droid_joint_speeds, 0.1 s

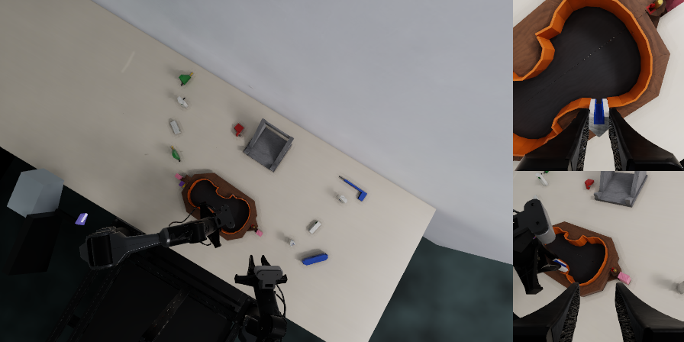R joints 6 55 -46 32 55 -25, 226 -181 246, 49 49 -72, 41 -86 -31, 34. L joints -51 106 -74 1 54 -12, 246 6 103, 13 -11 -99, -64 -77 0, 20. Camera 399 -84 1314, 7 5 -100, 50 -86 -1

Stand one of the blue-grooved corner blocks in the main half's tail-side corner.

[-0.02, 0.00, 0.01, 0.02, 0.01, -0.04, 0.66, 0.02, 0.03, 0.05, 0.00, -0.08, 0.02, 1.00]
